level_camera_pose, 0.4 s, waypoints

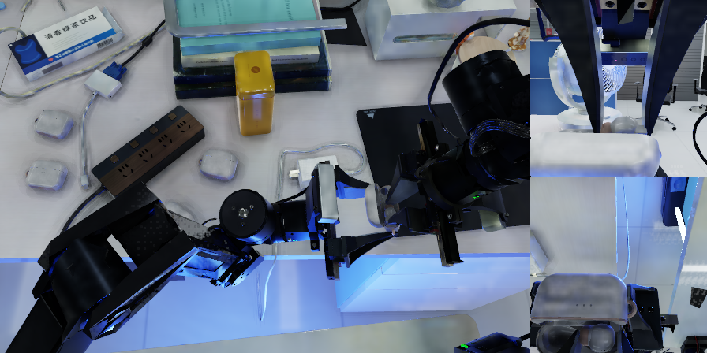R 174 513 204, -35 94 1, 1 1 -100, 23. L 176 553 217, 97 -26 1, 1 -1 -100, 59. Camera 688, 2 90 44, 100 -3 0
R544628301465594501501501400023 L544638304597474501501499400059

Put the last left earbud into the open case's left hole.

R543628301464593500501501400036 L544638304597474501501499400019
